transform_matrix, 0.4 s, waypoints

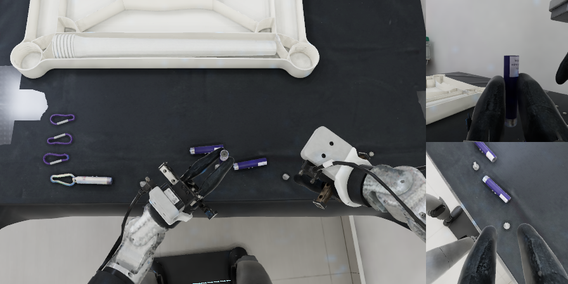R 249 -179 118, 37 44 -82, 77 -64 -1, 18. L 276 -49 133, 54 -76 36, -82 -58 1, 11. Camera 149 -8 719, 26 -5 -96, -11 -99 3
right matrix: 0.529 0.766 0.366 0.249 0.625 -0.643 0.442 -0.179 0.574 -0.005 -0.819 0.118; gripper: 0.018
left matrix: -0.200 -0.816 0.543 0.276 0.297 -0.579 -0.760 -0.049 0.934 0.010 0.358 0.133; gripper: 0.011

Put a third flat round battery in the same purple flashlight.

right matrix: 0.669 0.579 0.465 0.239 0.470 -0.815 0.338 -0.253 0.575 -0.007 -0.818 0.034; gripper: 0.019
left matrix: -0.199 -0.815 0.544 0.276 0.298 -0.579 -0.759 -0.049 0.934 0.011 0.358 0.134; gripper: 0.000
